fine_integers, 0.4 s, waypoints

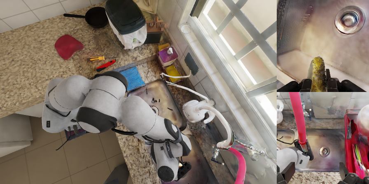R 355 -330 394, 49 2 -87, 1 -100 -2, 88. L 470 -182 8, 37 -1 -93, -87 -35 -34, 23. Camera 296 9 978, 11 27 -95, 92 -39 0
35459,-33006,39432,-30171,-45,-7950,8806,47013,-18179,812,-23752,16570,-4624,2280

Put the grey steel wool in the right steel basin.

35458,-33008,39436,-30171,-46,-7950,8810,47925,-21093,-6795,-21029,19164,-5090,45
